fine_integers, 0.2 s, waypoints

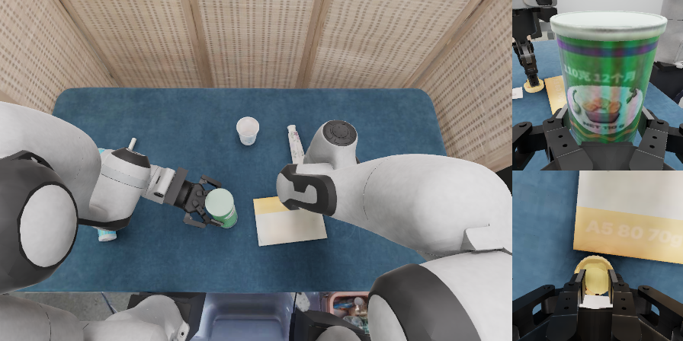R 459 -120 36, -1 0 -100, -39 92 1, 23. L 316 114 109, -15 -93 -34, -99 16 0, 65. Camera 170 14 861, 34 4 -94, 15 -99 2
45884,-11959,3636,6309,-30713,-91,2347,31631,11432,10945,13158,-15512,9285,6485

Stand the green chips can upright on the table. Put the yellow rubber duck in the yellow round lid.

45872,-11967,3646,6313,-30714,-95,6403,31642,11437,10938,13158,-15512,9285,2478
